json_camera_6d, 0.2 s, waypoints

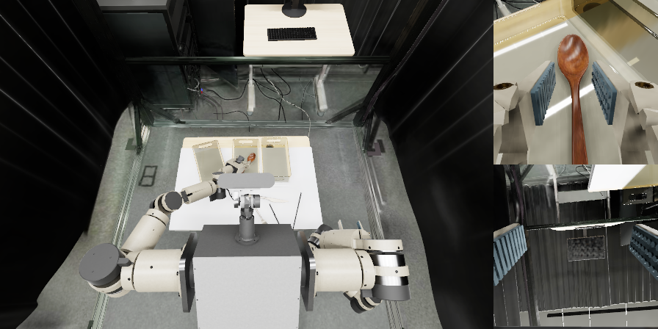R 455 254 1126, 1 -70 71, -100 -6 -5, 76. L -4 -21 1427, 41 -22 89, 84 47 -27, 31. Camera 1303, -1 -48 -87
{"right": {"position": [0.455, 0.254, 1.126], "rotation": [-0.073, 0.709, 0.701, -0.997, -0.056, -0.047], "gripper": 0.076}, "left": {"position": [-0.004, -0.021, 1.427], "rotation": [0.361, -0.852, -0.379, 0.839, 0.475, -0.267], "gripper": 0.031}}

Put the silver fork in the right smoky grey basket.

{"right": {"position": [0.455, 0.254, 1.126], "rotation": [-0.073, 0.709, 0.701, -0.997, -0.056, -0.047], "gripper": 0.076}, "left": {"position": [-0.003, -0.024, 1.419], "rotation": [0.359, -0.851, -0.383, 0.838, 0.475, -0.270], "gripper": 0.032}}
